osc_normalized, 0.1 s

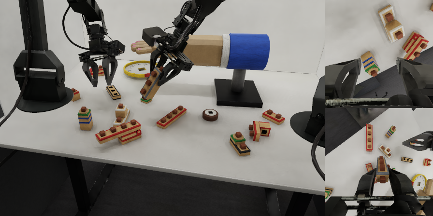R 234 81 160, -11 45 -88, 66 70 28, 31. L 245 272 124, -43 -19 -88, -29 -89 34, 56. Camera -451 -73 476, 84 17 -52, 20 -98 0

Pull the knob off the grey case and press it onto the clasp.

[0.000, 0.000, 0.000, 0.000, 0.000, 0.000, 1.00, 0.007, -0.022, 0.014, 0.029, 0.107, 0.151, -0.70]
